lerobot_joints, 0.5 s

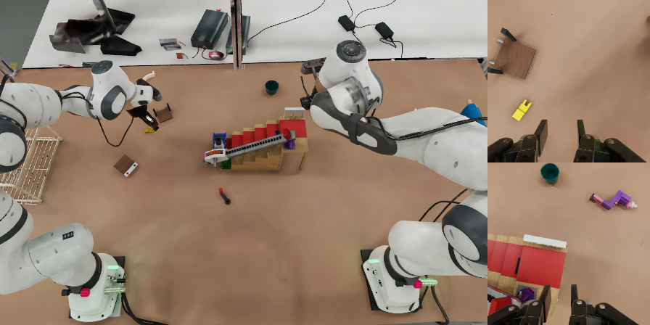R joints -16 -13 44 -129 5 131 15, 483 -261 319, 25 1 -97, 18 -98 4, 27. L joints 25 22 -41 -124 7 143 25, 558 356 123, 2 -19 -98, -68 -72 13, 38. Camera -157 -10 1206, 44 0 -90, -2 -100 -1
{"right_j1.pos": -15.9, "right_j2.pos": -13.3, "right_j3.pos": 44.1, "right_j4.pos": -128.5, "right_j5.pos": 5.3, "right_j6.pos": 131.3, "right_j7.pos": 15.0, "right_grip.pos": 31, "left_j1.pos": 24.7, "left_j2.pos": 21.6, "left_j3.pos": -40.5, "left_j4.pos": -124.2, "left_j5.pos": 7.5, "left_j6.pos": 143.3, "left_j7.pos": 25.1, "left_grip.pos": 43}

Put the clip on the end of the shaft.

{"right_j1.pos": -20.9, "right_j2.pos": -4.9, "right_j3.pos": 40.0, "right_j4.pos": -118.9, "right_j5.pos": 2.5, "right_j6.pos": 123.3, "right_j7.pos": 3.9, "right_grip.pos": 30, "left_j1.pos": 28.9, "left_j2.pos": 24.4, "left_j3.pos": -40.9, "left_j4.pos": -122.7, "left_j5.pos": 10.8, "left_j6.pos": 143.9, "left_j7.pos": 44.3, "left_grip.pos": 43}
